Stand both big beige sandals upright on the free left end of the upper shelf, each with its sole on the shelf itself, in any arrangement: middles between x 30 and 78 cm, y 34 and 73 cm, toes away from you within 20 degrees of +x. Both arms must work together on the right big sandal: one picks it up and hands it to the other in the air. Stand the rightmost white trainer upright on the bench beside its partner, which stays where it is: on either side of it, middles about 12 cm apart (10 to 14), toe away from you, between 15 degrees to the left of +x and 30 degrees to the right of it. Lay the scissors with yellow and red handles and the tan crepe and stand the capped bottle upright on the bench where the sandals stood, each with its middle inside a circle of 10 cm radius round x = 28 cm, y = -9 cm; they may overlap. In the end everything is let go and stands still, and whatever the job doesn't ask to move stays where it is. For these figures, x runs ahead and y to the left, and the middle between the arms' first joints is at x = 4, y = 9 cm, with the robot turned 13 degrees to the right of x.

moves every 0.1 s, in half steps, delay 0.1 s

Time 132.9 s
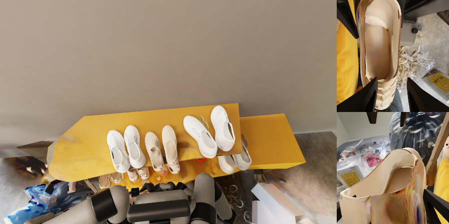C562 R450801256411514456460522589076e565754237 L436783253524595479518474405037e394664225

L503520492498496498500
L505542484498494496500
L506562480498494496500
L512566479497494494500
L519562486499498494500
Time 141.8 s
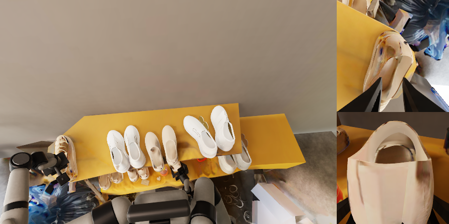C562 R503823313448521583585502553072e563754225 L362727288480598492426479436026e397654221

hold
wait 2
R507486493
R513470485500496500490
R533468467502492500490
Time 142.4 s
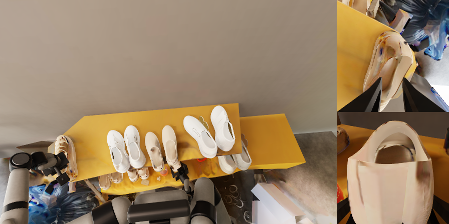C562 R504821312447522582584501554072e566752224 L362727288480598492426479436026e397654221

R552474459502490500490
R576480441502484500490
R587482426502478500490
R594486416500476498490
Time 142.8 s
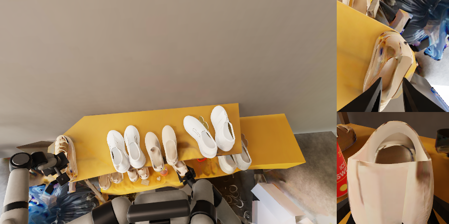C562 R516818303442522578580500560072e576744224 L362727288480598492426479436026e397654221

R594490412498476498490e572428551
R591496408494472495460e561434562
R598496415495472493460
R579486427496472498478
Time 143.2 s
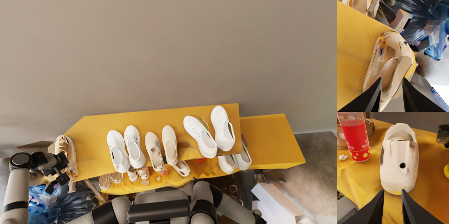C562 R534816285429524566568500573013e589732231 L362727288480598492426479436026e397654221

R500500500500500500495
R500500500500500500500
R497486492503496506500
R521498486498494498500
